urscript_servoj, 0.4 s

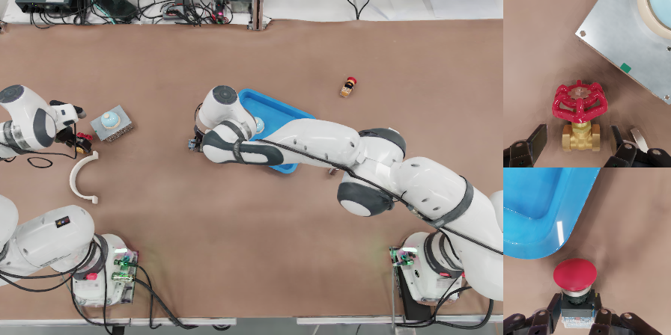R joints 60 69 0 -51 17 140 140, 400 246 25, 0 40 -92, -100 -1 0, 36. L joints 27 13 -5 -150 7 165 33, 391 683 18, 0 0 -100, -29 -96 0, 67. Camera -70 35 1045, 35 0 -94, 0 -100 0
servoj([1.0400, 1.2088, -0.0025, -0.8925, 0.2998, 2.4434, 2.4352]) # right
rq_move(145) # right
servoj([0.4730, 0.2318, -0.0911, -2.6265, 0.1135, 2.8822, 0.5793]) # left
rq_move(50) # left

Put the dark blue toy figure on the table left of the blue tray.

servoj([1.0299, 1.2356, 0.0150, -0.8555, 0.3023, 2.4461, 2.4250]) # right
rq_move(254) # right
servoj([0.4667, 0.2346, -0.0824, -2.6313, 0.0854, 2.8966, 0.6119]) # left
rq_move(52) # left
